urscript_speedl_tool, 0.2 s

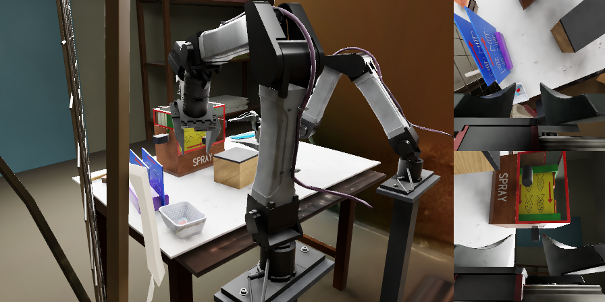R 21 323 1219, -98 6 -20, -8 -100 6, 68. L -79 269 864, -14 87 48, 97 1 26, 56. Camera 427, 0 31 95, 100 1 0

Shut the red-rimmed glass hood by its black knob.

speedl(in_tool([0.000, 0.004, -0.001, 0.00, 0.00, -0.03]), a=5) # right
rq_move(57) # right
speedl(in_tool([0.001, 0.001, -0.004, 0.00, 0.00, 0.00]), a=5) # left
rq_move(90) # left
